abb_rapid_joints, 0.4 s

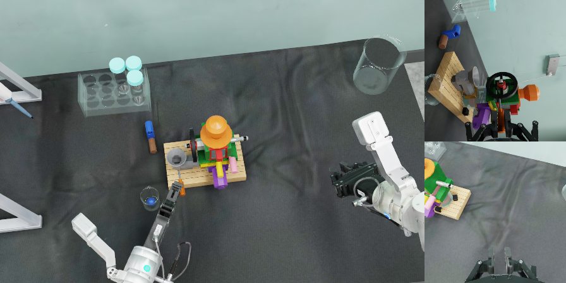R joints 40 74 -54 -125 94 37 -31, 444 -210 174, 66 26 -70, 37 -93 0, 16. L joints 14 28 23 -110 -103 -4 1, 458 100 125, 90 -43 -11, 3 -18 98, 10. Camera 86 69 1083, 44 -5 -90, -11 -99 0
T_ROB_R: MoveAbsJ [39.6,74.3,-54.3,-125.2,93.7,37.0,-30.8], vmax, fine, tool0;
T_ROB_R: g_MoveTo 15.8;
T_ROB_L: MoveAbsJ [14.4,27.8,22.9,-109.6,-103.2,-3.8,1.4], vmax, fine, tool0;
T_ROB_L: g_MoveTo 9.8;

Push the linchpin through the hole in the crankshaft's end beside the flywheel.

T_ROB_R: g_MoveTo 15.4;
T_ROB_L: MoveAbsJ [8.9,24.4,24.1,-102.7,-110.7,-0.1,-2.6], vmax, fine, tool0;
T_ROB_L: g_MoveTo 0.0;
